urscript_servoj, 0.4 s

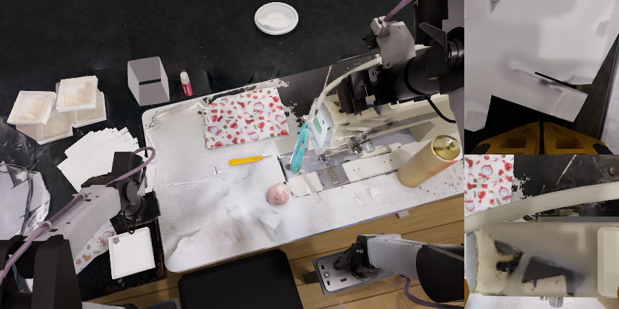R joints -13 77 97 -83 -6 -11, 278 -315 301, 47 0 -88, 1 -100 0, 94. L joints -14 95 46 -39 -1 -17, 254 209 -8, 5 1 -100, 4 -100 -1, 1. Camera 5 -2 780, 41 -5 -91, -25 -97 -5
servoj([-0.2200, 1.3491, 1.6993, -1.4441, -0.0981, -0.1996]) # right
rq_move(0) # right
servoj([-0.2509, 1.6627, 0.8099, -0.6780, -0.0099, -0.2915]) # left
rq_move(252) # left

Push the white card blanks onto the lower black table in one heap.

servoj([-0.2405, 1.7094, 0.8617, -0.6860, -0.0116, -0.2815]) # left
